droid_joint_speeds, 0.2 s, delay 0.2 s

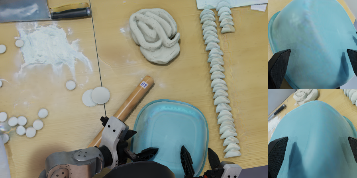R joints 49 -53 48 -34 41 -53 -21, 115 -155 90, 94 6 -34, -15 -81 -56, 82. L joints -12 34 -18 -42 -88 65 19, 161 -30 90, 21 -83 -51, -63 -52 58, 81. Camera 87 6 967, 23 -4 -97, -16 -99 0

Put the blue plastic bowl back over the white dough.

[-0.05, 0.04, 0.02, -0.01, -0.04, 0.05, -0.07, 0.00, 0.00, -0.01, -0.03, 0.00, 0.02, -0.02, 0.02, 0.02]
